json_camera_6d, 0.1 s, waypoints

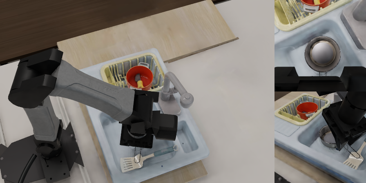R -4 156 1052, -1 17 99, 99 11 -1, 38. Camera 1041, 0 -52 -85
{"arm": {"position": [-0.004, 0.156, 1.052], "rotation": [0.113, -0.979, 0.170, 0.994, 0.113, -0.008], "gripper": 0.038}}

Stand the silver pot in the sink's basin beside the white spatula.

{"arm": {"position": [0.007, 0.125, 1.000], "rotation": [0.103, -0.980, 0.169, 0.994, 0.097, -0.044], "gripper": 0.038}}
